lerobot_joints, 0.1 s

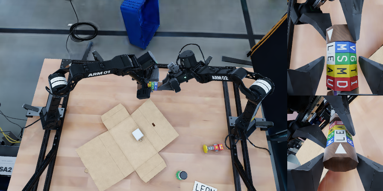R joints -43 109 56 12 -59 11, 194 -61 113, -32 88 -34, 72 -1 -70, 46. L joints 27 120 101 -42 12 25, 194 -17 117, 2 -50 -87, -100 1 -3, 56. Camera -224 7 992, 38 1 -92, 5 -100 1
{"right_j1.pos": -43.4, "right_j2.pos": 108.8, "right_j3.pos": 56.1, "right_j4.pos": 12.3, "right_j5.pos": -59.0, "right_j6.pos": 11.4, "right_grip.pos": 58, "left_j1.pos": 26.6, "left_j2.pos": 119.5, "left_j3.pos": 100.7, "left_j4.pos": -42.4, "left_j5.pos": 12.0, "left_j6.pos": 24.5, "left_grip.pos": 70}

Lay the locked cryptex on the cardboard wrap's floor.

{"right_j1.pos": -43.4, "right_j2.pos": 108.8, "right_j3.pos": 56.1, "right_j4.pos": 12.3, "right_j5.pos": -59.0, "right_j6.pos": 11.4, "right_grip.pos": 0, "left_j1.pos": 26.6, "left_j2.pos": 119.5, "left_j3.pos": 100.7, "left_j4.pos": -42.4, "left_j5.pos": 12.0, "left_j6.pos": 24.5, "left_grip.pos": 20}
